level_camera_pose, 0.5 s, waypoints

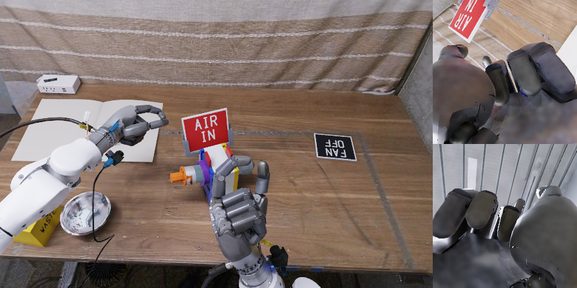R 67 391 308, 37 -70 61, 73 62 27, 27, tips -14 -148 235, -10 -179 233, 4 -138 136, 28 -137 128, 36 -151 114. L -130 587 605, 91 36 19, -32 35 88, 27, tips -55 149 221, -51 183 221, -24 140 124, -1 144 121, 16 150 113. Camera 824, 1 75 66, 100 -1 0
R517598327537430561573562527027t500500500i500500500m500500500r500500500l500500500 L467647401591536519468535588027t500500500i500500500m500500500r500500500l500500500

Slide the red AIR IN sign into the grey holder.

done
